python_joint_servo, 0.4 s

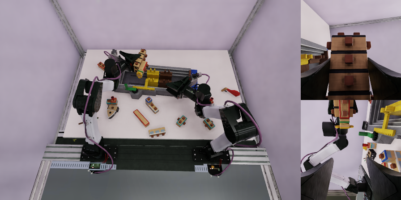R joints 17 90 28 60 -34 81, 329 -75 183, 63 78 -1, 11 -10 -99, 61. L joints -10 116 64 56 30 -87, 511 103 206, 77 -63 5, -11 -5 99, 63. Camera -168 6 935, 48 2 -88, 2 -100 -2
right.servo_j([0.298, 1.569, 0.497, 1.055, -0.593, 1.420])
right.gripper.move(0.061)
left.servo_j([-0.173, 2.023, 1.121, 0.975, 0.521, -1.515])
left.gripper.move(0.063)

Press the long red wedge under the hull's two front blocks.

right.servo_j([0.366, 1.489, 0.610, 0.638, -0.619, 1.155])
right.gripper.move(0.062)
left.servo_j([-0.061, 2.025, 1.127, 0.962, 0.516, -1.515])
left.gripper.move(0.022)
